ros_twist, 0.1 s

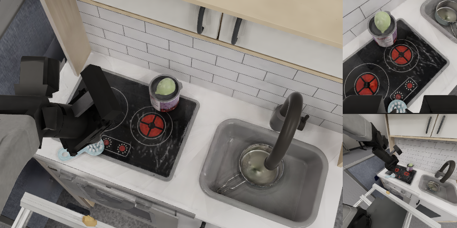R 317 51 78, 43 -38 -82, -68 -74 -1, 14. Camera 109 -189 842, 37 14 -92, 35 -94 0

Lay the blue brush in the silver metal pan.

twist: {linear: {x: -0.017, y: 0.064, z: -0.004}, angular: {x: 0.01, y: -0.01, z: -0.05}}
gripper: {position: 0.014}
